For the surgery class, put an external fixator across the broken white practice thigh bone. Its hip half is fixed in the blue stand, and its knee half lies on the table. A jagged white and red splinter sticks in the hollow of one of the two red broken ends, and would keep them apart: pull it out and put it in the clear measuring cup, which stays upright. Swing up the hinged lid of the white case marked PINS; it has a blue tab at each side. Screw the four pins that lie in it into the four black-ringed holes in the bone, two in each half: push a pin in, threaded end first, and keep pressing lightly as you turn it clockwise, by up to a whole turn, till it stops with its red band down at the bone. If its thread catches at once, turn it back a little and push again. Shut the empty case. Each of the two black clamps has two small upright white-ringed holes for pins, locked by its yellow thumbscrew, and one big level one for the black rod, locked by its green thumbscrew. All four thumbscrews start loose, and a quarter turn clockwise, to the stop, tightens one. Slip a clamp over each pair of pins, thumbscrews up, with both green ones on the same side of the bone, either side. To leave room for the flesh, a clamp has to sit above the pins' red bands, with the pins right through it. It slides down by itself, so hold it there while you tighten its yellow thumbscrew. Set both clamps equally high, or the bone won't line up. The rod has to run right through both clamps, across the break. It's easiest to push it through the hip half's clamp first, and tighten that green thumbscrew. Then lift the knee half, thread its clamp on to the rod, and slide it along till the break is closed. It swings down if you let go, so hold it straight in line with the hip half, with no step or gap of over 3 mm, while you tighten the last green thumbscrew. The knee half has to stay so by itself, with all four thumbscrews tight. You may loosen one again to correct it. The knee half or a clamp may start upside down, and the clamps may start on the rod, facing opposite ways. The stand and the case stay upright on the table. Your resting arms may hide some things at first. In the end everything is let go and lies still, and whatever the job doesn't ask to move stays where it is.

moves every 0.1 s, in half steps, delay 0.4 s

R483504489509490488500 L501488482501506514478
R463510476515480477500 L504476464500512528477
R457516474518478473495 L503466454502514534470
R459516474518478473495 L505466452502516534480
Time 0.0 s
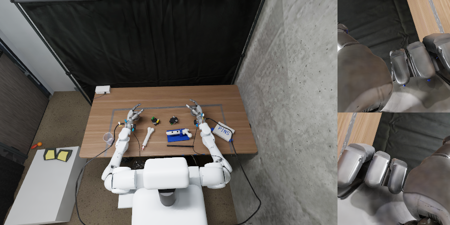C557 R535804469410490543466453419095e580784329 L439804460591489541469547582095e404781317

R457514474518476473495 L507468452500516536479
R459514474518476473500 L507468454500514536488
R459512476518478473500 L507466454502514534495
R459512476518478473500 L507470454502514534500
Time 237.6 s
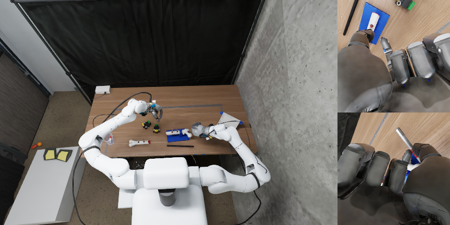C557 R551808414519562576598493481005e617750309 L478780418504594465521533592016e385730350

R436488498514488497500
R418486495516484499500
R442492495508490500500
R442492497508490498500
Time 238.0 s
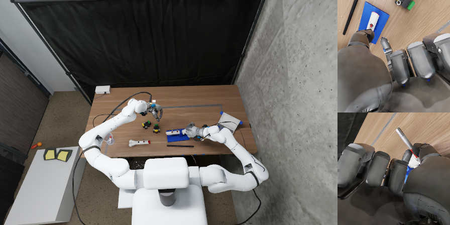C557 R539807414514555583599492488005e616752312 L478780418504594465521533592016e385730350

R434488500514488497500
R418486493516484497500
R442490493510488499500
R442490495508488498500
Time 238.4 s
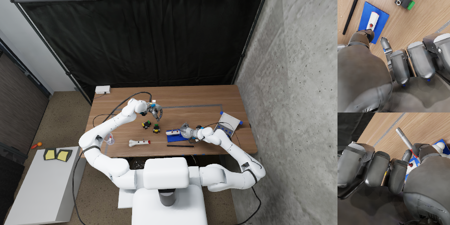C557 R528804414509547588599490495005e614755316 L478780418504594465521533592016e385730350

R434488498512488497500
R416486493514486499500
R440490493510488501500
R442492493510488499500e482510531
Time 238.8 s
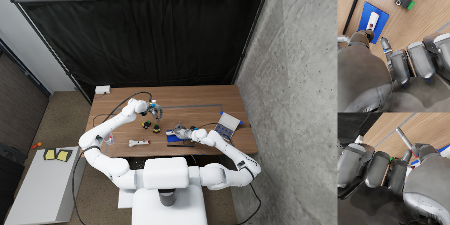C557 R516802414503539592599488502005e611759321 L478780418504594465521533592016e385730350

R434490498512488497500
R422488494512486497500
R442490493510488499500
R452492493508490498500
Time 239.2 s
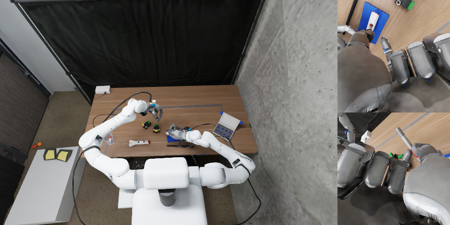C557 R505800414497530595599486508005e606764326 L478780418504594465521533592016e385730350

R456494496508492498500
R456494496506492498500
R466496496504494498500
R474496499504494498500
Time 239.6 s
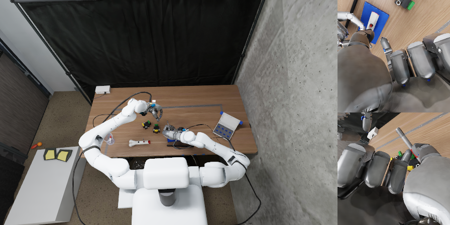C557 R494798413491523597598483514005e601766332 L478780418504594465521533592016e385730350

R478498499
R482500499504496500500
R482500499
R484502497502498498500
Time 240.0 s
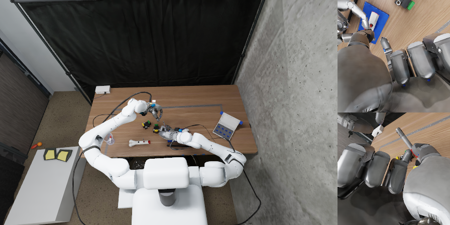C557 R487796413486519597597481517005e598768335 L478780418504594465521533592016e385730350

R484500499502498498500
R488498501
R494502502
hold
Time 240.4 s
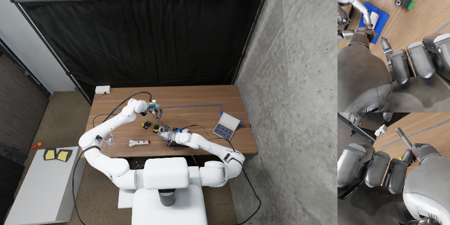C557 R484796412485517597596480518005e597768337 L478780418504594465521533592016e385730350

hold
hold
hold
L504514500496502498500
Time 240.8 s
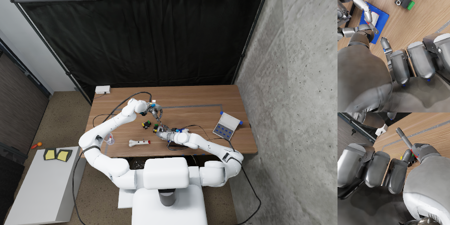C557 R483796413484516597596480519005e595769338 L478780418504594465521533592016e385731350

L506524500490502495500
L506530498488502493500
L504522498492502496500
L504516496
L508514494
L508514492
L507514490
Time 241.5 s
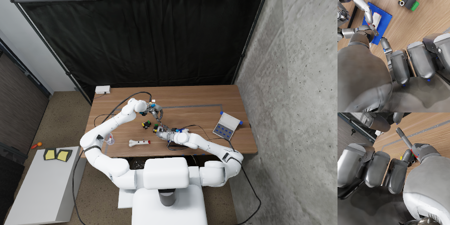C557 R482796413484516597596480519005e595769338 L478784419507591460523538590016e386732350

L507514490
L507514490
L504510492500500500483
L502504496500500500483
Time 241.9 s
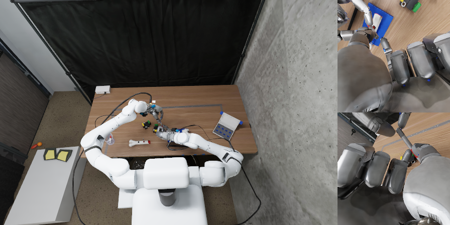C557 R482796413484516597596480519005e595769338 L479786418507591460523538590016e386733350

hold
hold
hold
hold
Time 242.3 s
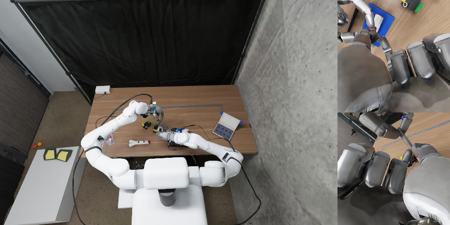C557 R482796413484516597596480519005e595769338 L480788417507591460523538590006e386734350

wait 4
R500500500500500500521
R500500500500500500521
R500500500500500500511
hold
hold
hold
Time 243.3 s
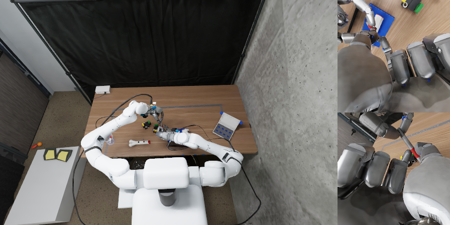C557 R482796413484516597596480519020e595769338 L480788417507591460523538590005e386734350

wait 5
R503492478
R504482456
R503482450492500508500
R502484458483500515500
R507490482485502515506 L472506490506494506498
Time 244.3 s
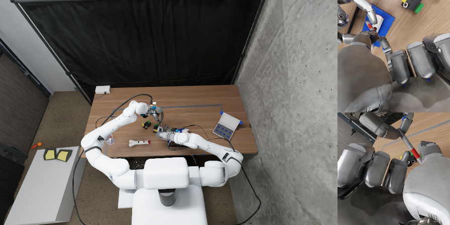C557 R483796412485516598596480518022e596769337 L480788417507591460523538590005e386734350

R506494498487504511506 L445512481511486513498
R506502500487502509500e508494494 L433516474511484515498
R504500502487502511505e510494495 L436516470511486515498
R506502504487504511505 L432518470511484517498
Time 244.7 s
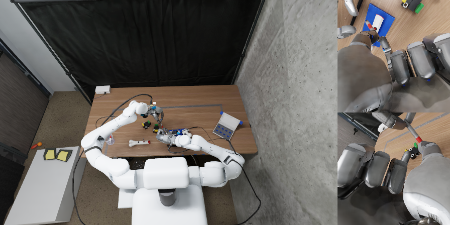C557 R483793404483523596597489520024e597770334 L478788417506592461521537591005e384734348

R504504504487504511500 L434518470511484517498
R502504502483502513505 L436518468511484515498
R502504502481502513500 L436518468511484515498
R506502508483504513500 L436518470509484515498
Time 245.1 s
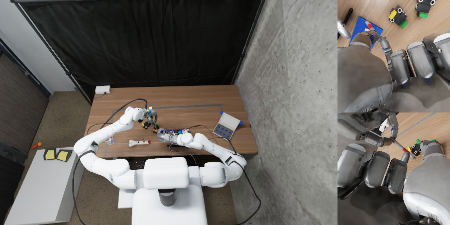C557 R483793404482530594598498519030e599770331 L465791413500596470507530595005e378731339

R504502506483506515505 L436520468509484517498
R502504504481506517505 L434522468511484517498
R500504502481504515500 L442524467509486515498
R498504504479506517505 L448538467509486515498
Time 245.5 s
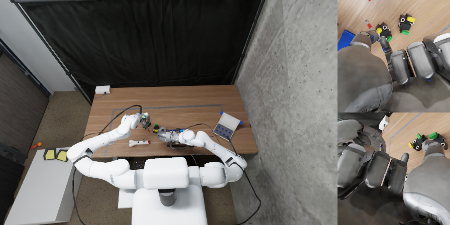C557 R483794404480540590598508518034e599771329 L452793408492597479493521598005e373729329

R496504504475508521505 L450552467509484515498
R496506506473508523500 L464572464505484512498
R498508506475508521500 L478580467503486510498
R496508506475510519500 L488588469502490508498e518574495
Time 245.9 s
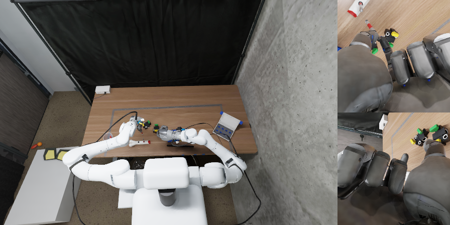C557 R483794404478549584597521513039e598772327 L439796405483598488481508598005e371730323

R492508502475510519500 L490592471502490508498e523576491
R492508504475510519500e489512489 L491562479498492506498
R492508504475512519500e489512489 L499532484496496502498
R490510503475512519500 L498504498
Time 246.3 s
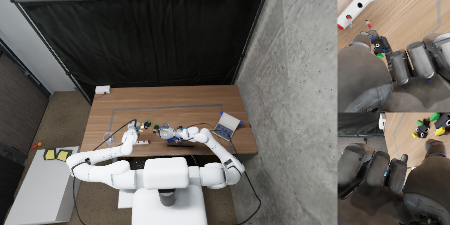C557 R481796404474561575593537502041e595776325 L433808402476597494472499596005e372738321

R486510499475512519500
R488510499473512519500 L498504498
R488510499473512519500 L498502498
R488512501473514519500
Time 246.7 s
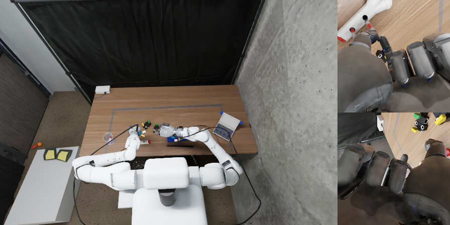C557 R479797404470569566587548488041e592779323 L433815399473596493469498595005e374745320

R488512501473514519500
R486512499473514517500
R488514499475514517500
R486514497475514517500 Le501508490
